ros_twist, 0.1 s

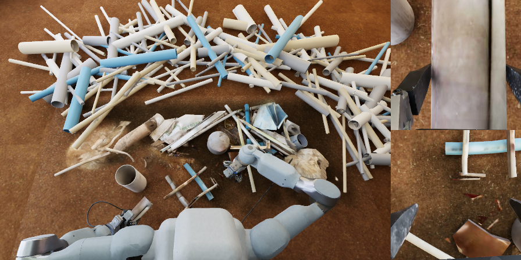R 334 -190 291, -16 21 -97, 81 59 0, 100. L 124 388 161, 36 -33 -87, -67 -74 1, 74. Camera 77 30 1567, 41 -1 -91, -1 -100 1

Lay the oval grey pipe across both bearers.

right_twist: {linear: {x: 0.000, y: 0.000, z: 0.000}, angular: {x: 0.00, y: 0.00, z: 0.00}}
right_gripper: {position: 0.101}
left_twist: {linear: {x: 0.072, y: -0.117, z: -0.014}, angular: {x: 0.04, y: 0.04, z: -0.56}}
left_gripper: {position: 0.033}
